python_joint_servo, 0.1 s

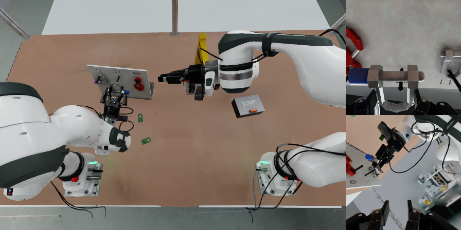R joints 31 -4 24 -129 121 144 88, 324 67 378, 6 97 -24, -73 20 65, 34. L joints -94 22 29 -169 122 85 -15, 393 328 191, 98 -12 17, 13 99 -3, 60. Camera -53 19 935, 36 1 -93, -1 -100 -1
right.servo_j([0.535, -0.063, 0.418, -2.253, 2.109, 2.521, 1.544])
right.gripper.move(0.034)
left.servo_j([-1.633, 0.383, 0.512, -2.957, 2.121, 1.478, -0.255])
left.gripper.move(0.060)

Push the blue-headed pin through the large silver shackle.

left.servo_j([-1.628, 0.418, 0.507, -2.957, 2.108, 1.461, -0.260])
left.gripper.move(0.021)
